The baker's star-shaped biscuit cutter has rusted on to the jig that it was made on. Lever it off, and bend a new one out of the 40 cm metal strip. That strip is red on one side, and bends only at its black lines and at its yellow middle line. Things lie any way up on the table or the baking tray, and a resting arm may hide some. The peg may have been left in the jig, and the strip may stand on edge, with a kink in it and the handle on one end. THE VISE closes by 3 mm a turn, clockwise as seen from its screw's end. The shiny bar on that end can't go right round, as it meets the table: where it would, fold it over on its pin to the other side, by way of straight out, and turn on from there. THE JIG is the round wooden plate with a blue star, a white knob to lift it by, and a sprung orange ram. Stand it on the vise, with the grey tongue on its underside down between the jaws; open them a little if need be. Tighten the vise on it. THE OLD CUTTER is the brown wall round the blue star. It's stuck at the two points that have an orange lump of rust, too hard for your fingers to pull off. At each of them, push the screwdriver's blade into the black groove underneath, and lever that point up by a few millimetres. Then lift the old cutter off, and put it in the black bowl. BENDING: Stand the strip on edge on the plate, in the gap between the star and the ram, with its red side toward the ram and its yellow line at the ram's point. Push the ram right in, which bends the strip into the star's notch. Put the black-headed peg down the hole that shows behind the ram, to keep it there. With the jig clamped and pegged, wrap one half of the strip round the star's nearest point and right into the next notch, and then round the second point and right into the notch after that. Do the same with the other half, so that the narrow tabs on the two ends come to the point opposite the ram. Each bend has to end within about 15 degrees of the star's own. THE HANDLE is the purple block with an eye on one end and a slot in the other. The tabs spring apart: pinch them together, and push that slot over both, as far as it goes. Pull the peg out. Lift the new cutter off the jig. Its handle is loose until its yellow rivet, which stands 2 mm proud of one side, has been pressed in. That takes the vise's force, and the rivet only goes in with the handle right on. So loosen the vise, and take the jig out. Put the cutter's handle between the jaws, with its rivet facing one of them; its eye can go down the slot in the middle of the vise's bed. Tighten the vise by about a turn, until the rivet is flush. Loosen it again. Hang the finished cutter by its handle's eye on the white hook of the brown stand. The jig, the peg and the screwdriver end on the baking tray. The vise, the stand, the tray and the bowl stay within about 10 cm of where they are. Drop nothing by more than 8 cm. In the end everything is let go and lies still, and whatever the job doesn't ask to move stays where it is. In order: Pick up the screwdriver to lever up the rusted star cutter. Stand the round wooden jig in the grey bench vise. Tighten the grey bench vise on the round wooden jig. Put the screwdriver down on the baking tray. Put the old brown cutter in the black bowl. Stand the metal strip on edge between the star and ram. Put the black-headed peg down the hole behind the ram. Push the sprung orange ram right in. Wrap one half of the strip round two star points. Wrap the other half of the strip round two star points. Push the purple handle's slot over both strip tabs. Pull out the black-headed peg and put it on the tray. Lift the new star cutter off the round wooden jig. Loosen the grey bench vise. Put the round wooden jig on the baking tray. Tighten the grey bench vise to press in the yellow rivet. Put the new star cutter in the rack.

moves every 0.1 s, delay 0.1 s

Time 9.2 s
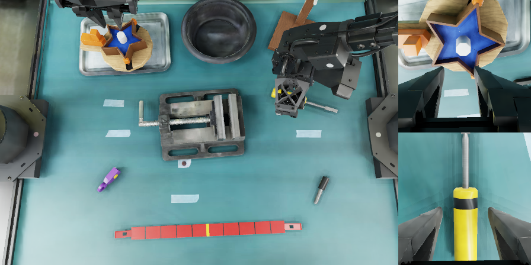C576 R555666311532594488467499406042 L453638347500600500599500486030

hold
R500500500500500500460
R500500500499500500460
R500500500500500500473
R500500500500500500479
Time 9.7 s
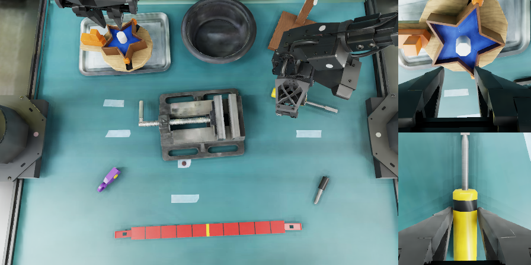C576 R556666311533594488467499406022 L453638347500600500599500486030

R499499500500499501479
R500500500500500501479
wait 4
L502511501
L503521501
L503529501
L502533500
L500533499
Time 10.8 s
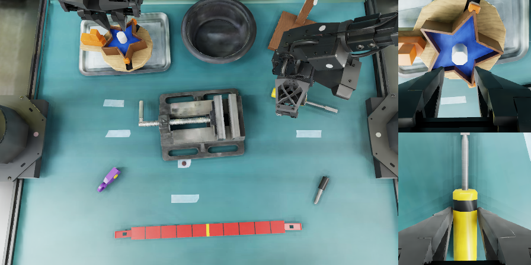C576 R556666311533594488467499406022 L454643348502600501599498486030

L499531498
L498521498
L498514497
L498509497
L497508497
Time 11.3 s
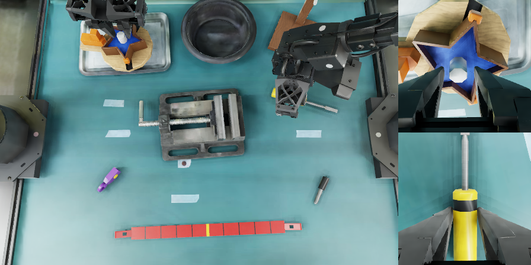C576 R556666311533594488467499406022 L455650348502600501599498486030

L498507498
L498508498
L498506498
L499504498
hold
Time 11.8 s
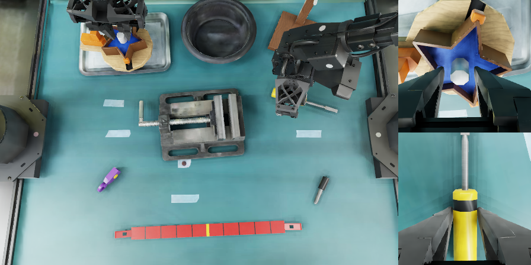C576 R556666311533594488467499406022 L454651347501600500599499486030

hold
hold
L500500500500500500470
L500500500500500500470
L500500499500500501482
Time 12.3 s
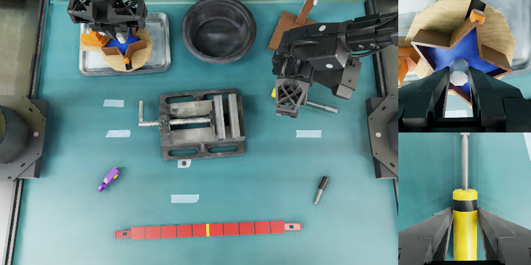C576 R556666311533594488467499406022 L454652347500600500599500486018

L500500499500500501482
L500500500500500500482
hold
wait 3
R500480500 L501486500
R499460499500499500490 L501471499500501500490
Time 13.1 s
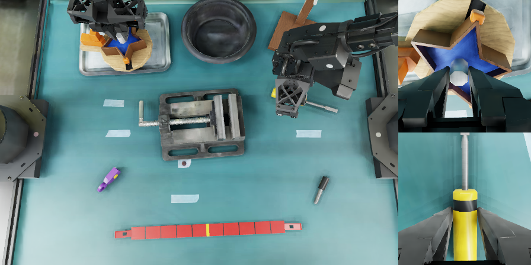C576 R556666311533594488467499406022 L454652347500600499599500487018

R498451492500491501490 L507464497501509499490
R495452485500483503490 L516460495503516497490
R494459472499469503490 L523466489503525496490
R494465462499459504490 L526471486503530496490
R494469456499454504490 L527473485502533496490
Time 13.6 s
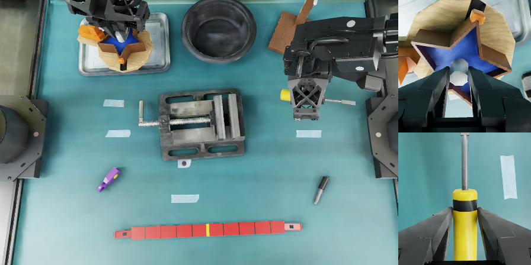C576 R556649304535594494491497400022 L457644343497600497594502465018

R496471454499453504490 L528474485502533496490
R498472454500453503490 L528477485503534496490
R498473455500453503490 L528479484502533496490
R498473455499453504490 L527483483502533497490
R496472455499453504490 L527486484503533497490
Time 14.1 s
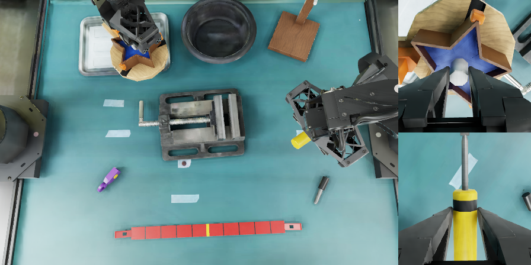C576 R556637282525595517566495425022 L468637333498600499558500419018

R494473458499458505490 L527488484503533497490
R494475461499462504490 L528489484503534497490
R494480472500473504490 L529490484503534497490
R494484481500482504490 L529491484504533496490
R494489490500491503490 L528492484504533496490
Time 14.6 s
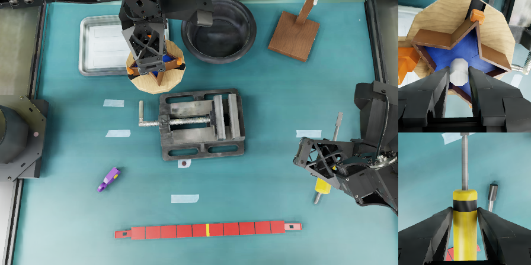C576 R555630268512596524594497466022 L477636325499600501513501401018

R494492495500495502490 L529492483503533495490
R495493497500498502490 L529492483503533495490
R495494497 L529492483503533495490
R495494497 L530491483503534495490
R494494497 L530491482503534495490
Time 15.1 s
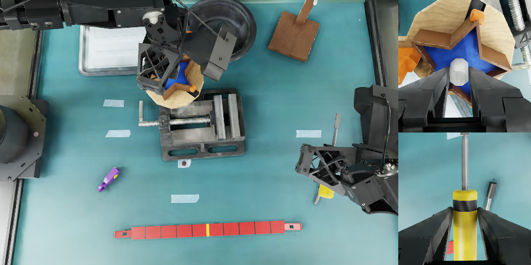C576 R555629267510596525596497471022 L486636316503600503461504408018

R496496498 L530491482503533495490
R498498499 L530490482503533495490
L529490482503533495490
L530489481503533495490
L530490481503533495490
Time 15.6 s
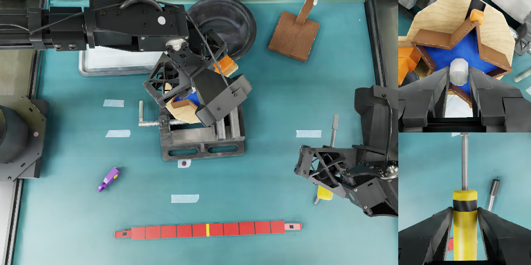C576 R554627266509596525596499471022 L496637308506600504419507442018

L530490481502533495490
L527490483502530495490
L525489484501527495490
L519488488501519495490
L515488491500512495490
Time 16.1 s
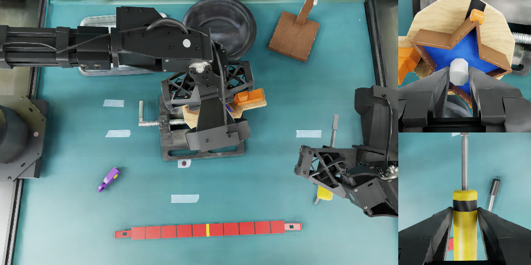C576 R554627266508596525596499471022 L505638300510600502401510486018

L511487496500506496490
L509487498500502496490
L506487499500501496490
L506487499500500496490
L506487499500500496490
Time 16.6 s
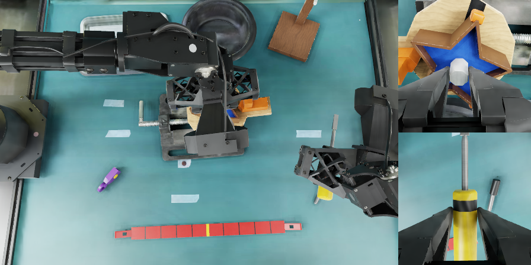C576 R554627266508596525596499471022 L507638298510599502401510494018

L506487499500500496490
L505489499500500497490
L503490500
L502493499
L500495499
